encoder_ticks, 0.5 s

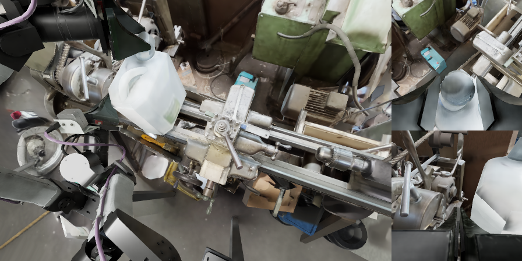R joints 69 126 76 70 50 -17, 328 189 215, 93 29 23, 29 -96 2, 0. L joints -11 102 106 -33 34 17, 467 97 312, 59 -69 -41, -76 -65 1, 50. Camera 222 -195 648, 21 26 -94, 36 -92 -18
2830,3482,2915,2848,2616,1856,0,1918,3213,3251,1674,2439,2242,50

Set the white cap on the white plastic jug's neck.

2830,3482,2915,2848,2616,1856,0,1918,3215,3252,1664,2438,2244,69
